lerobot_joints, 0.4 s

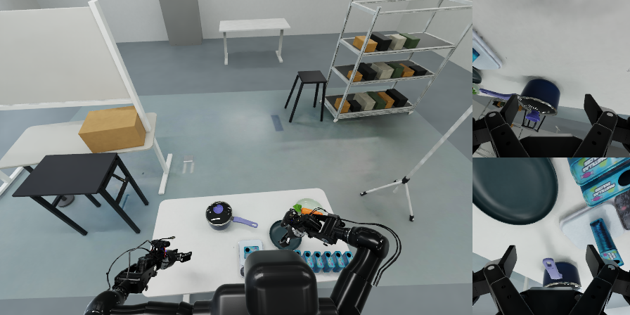R joints 102 -42 -28 97 -82 37 8, 376 -170 186, 22 30 -93, -81 58 0, 86. L joints -80 87 30 -102 80 -15 -17, 316 357 177, 48 -38 -79, 29 92 -27, 87. Camera -77 63 1296, 69 0 -73, -3 -100 -3
{"right_j1.pos": 101.7, "right_j2.pos": -41.7, "right_j3.pos": -28.3, "right_j4.pos": 96.9, "right_j5.pos": -81.7, "right_j6.pos": 36.5, "right_j7.pos": 7.9, "right_grip.pos": 99, "left_j1.pos": -80.3, "left_j2.pos": 87.2, "left_j3.pos": 30.4, "left_j4.pos": -102.5, "left_j5.pos": 79.5, "left_j6.pos": -15.0, "left_j7.pos": -17.0, "left_grip.pos": 100}

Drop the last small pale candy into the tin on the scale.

{"done": true}
